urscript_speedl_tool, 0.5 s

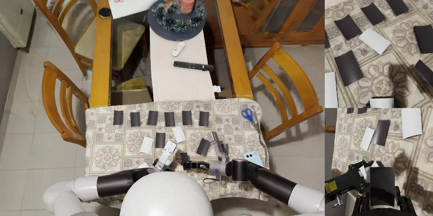R 113 1147 206, -71 66 23, 70 68 19, 47. L 11 1212 216, 25 87 43, 87 0 -49, 48. Camera 1243, 0 92 38, 100 0 0

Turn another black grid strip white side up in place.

speedl(in_tool([0.016, 0.016, -0.047, 0.62, 0.12, 0.33]), a=5) # right
rq_move(98) # right
speedl(in_tool([-0.007, 0.001, 0.010, 0.00, 0.00, 0.00]), a=5) # left
rq_move(24) # left
